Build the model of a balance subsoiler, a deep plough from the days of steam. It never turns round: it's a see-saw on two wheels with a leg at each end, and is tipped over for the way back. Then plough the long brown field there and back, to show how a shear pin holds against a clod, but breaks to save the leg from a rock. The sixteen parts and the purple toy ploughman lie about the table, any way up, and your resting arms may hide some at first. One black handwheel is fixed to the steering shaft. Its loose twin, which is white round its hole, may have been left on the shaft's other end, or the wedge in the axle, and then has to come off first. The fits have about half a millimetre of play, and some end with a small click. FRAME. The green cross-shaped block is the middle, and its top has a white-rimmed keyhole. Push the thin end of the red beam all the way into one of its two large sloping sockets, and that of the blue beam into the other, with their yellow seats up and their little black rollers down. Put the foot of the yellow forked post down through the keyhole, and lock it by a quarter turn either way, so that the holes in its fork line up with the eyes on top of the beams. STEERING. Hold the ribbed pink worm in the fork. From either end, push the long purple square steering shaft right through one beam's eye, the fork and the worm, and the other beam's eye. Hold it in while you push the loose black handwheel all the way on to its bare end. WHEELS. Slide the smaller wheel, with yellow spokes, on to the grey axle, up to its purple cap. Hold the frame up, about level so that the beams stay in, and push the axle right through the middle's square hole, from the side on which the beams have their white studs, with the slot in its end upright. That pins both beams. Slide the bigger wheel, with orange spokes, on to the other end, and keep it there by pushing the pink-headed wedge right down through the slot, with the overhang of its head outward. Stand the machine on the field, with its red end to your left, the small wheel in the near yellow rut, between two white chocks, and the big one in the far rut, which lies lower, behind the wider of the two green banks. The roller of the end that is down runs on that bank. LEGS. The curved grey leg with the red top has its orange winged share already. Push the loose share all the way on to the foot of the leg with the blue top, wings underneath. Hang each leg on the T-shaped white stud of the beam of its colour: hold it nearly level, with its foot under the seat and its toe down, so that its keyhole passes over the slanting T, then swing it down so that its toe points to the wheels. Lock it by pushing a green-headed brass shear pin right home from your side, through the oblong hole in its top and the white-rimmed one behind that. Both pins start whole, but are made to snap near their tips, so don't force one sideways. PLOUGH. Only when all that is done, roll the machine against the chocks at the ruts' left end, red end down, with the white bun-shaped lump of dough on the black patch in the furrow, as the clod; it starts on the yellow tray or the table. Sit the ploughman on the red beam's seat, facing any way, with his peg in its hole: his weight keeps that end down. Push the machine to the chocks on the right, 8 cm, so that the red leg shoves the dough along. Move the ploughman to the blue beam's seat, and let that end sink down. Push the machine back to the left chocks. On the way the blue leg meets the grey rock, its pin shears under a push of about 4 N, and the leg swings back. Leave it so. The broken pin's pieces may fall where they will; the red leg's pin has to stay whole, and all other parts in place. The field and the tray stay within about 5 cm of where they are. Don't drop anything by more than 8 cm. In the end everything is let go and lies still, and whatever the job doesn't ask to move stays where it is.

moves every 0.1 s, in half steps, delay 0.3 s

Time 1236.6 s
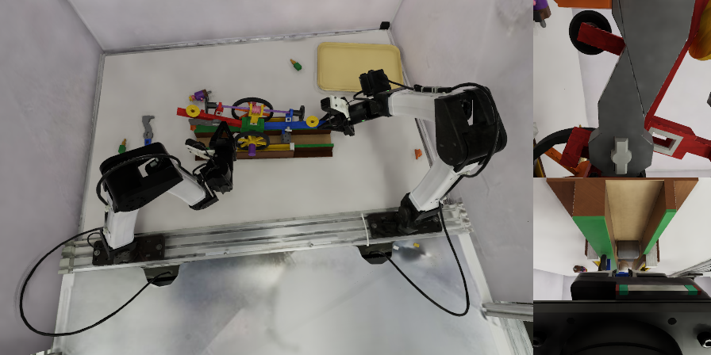C569 R536701370415552496504500400013 L466688366497499600501400499020

hold
hold
hold
L502496498501500496490
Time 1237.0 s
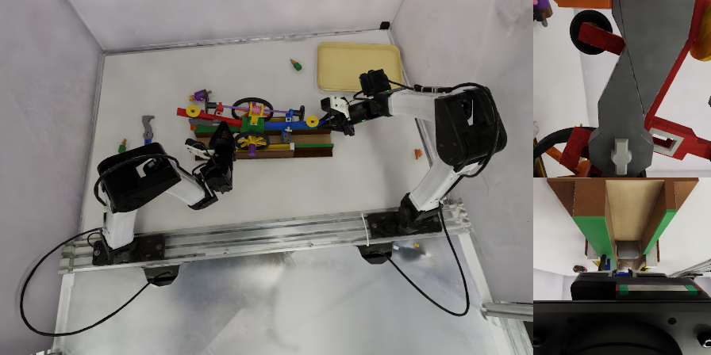C569 R536701370415552496504500400013 L466688366497500600501400500020

L502496498501500492490
L502498500500502500490
L502500500501502510490
L502498500500502502490
L502496502501500494490
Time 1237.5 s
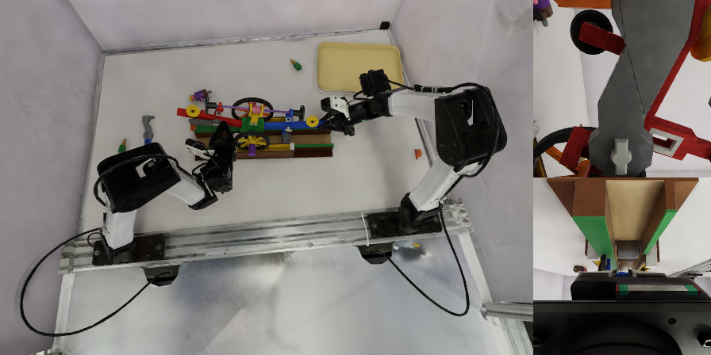C569 R536701370415552496504500400013 L466688366497500600500400500020

L502496502501500496490
L502496502500500500490
hold
L502496502
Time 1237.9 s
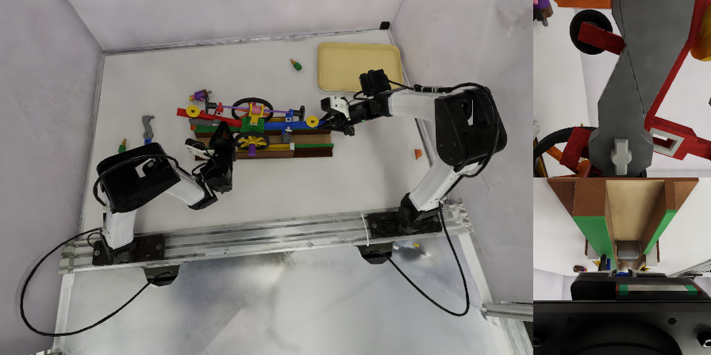C569 R536701370415552496504500400013 L466688366498500600501400500020

L502496502
L502496502
L502496502
hold
